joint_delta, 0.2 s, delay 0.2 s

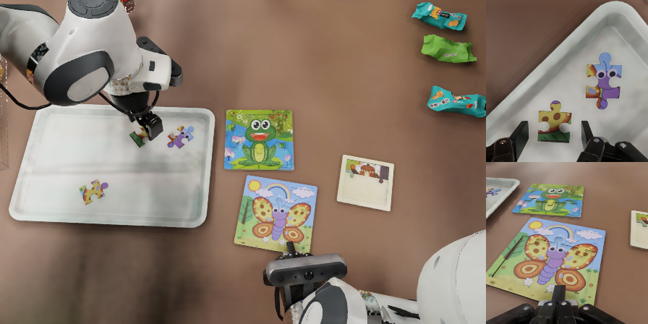R joints 72 24 9 -140 -95 129 157, 216 -85 20, 76 11 -64, 14 -99 -1, 0. L joints -12 26 -19 -125 16 147 1, 470 233 37, -3 1 -100, -69 -73 1, 61. Camera 8 -14 861, 42 3 -91, 4 -100 -1

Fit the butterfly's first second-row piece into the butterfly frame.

R503527500509500495516500 L502508508473525547528499
